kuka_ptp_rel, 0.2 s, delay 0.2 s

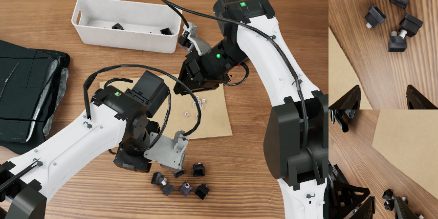R joints 15 135 123 -82 -45 -14, 401 -25 157, -22 67 -71, 35 -62 -70, 22. L joints -34 103 72 -56 7 71, 268 53 99, -1 -13 -99, -97 25 -2, 46. Camera 6 -7 910, 42 2 -91, 1 -100 -2

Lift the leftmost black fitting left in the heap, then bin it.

R: GRIP(23.3)
L: PTP_REL {A1 -0.28, A2 0.23, A3 -0.84, A4 1.16, A5 0.14, A6 -0.07}
L: GRIP(46.3)
